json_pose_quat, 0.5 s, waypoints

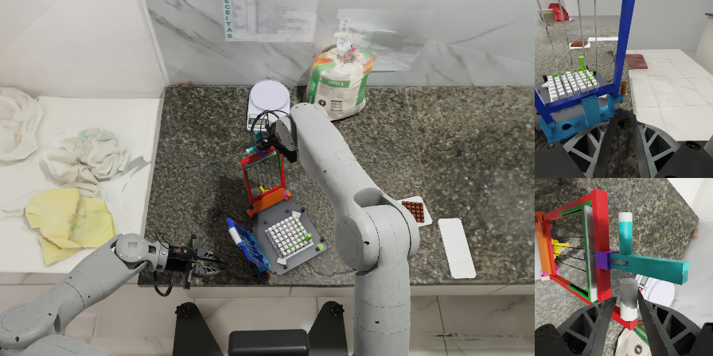R 634 -25 284, 43 24 -87, 77 41 49, 27. L 330 110 112, -3 -92 -38, -100 4 0, 19. Camera 8 12 1236, 47 -2 -88, -2 -100 2
{"right": {"position": [0.634, -0.025, 0.284], "rotation": [0.129, 0.497, 0.829, 0.220], "gripper": 0.027}, "left": {"position": [0.330, 0.110, 0.112], "rotation": [0.400, 0.579, -0.598, 0.384], "gripper": 0.019}}

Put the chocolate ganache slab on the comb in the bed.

{"right": {"position": [0.620, -0.037, 0.306], "rotation": [0.130, 0.499, 0.828, 0.220], "gripper": 0.033}, "left": {"position": [0.329, 0.110, 0.112], "rotation": [0.400, 0.575, -0.599, 0.388]}}
